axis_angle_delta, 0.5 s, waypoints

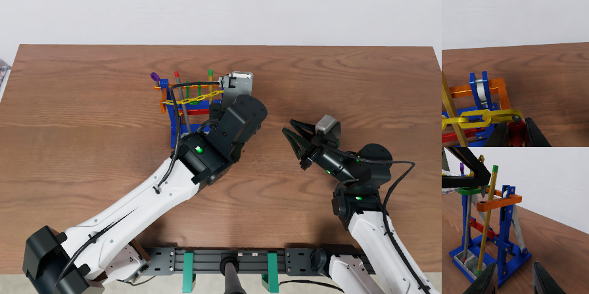R 310 -140 236, 69 71 -8, 72 -70 0, 26. L 370 -12 275, 87 -18 -46, -16 -98 7, 12. Camera 60 34 796, 34 -1 -94, 0 -100 1

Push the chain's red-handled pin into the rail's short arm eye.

right position: 0.0 0.0 0.0; gripper: 2.7
left position: -0.1 0.0 -0.4; rotation: 0.70 0.71 0.02 0.6; gripper: 0.0
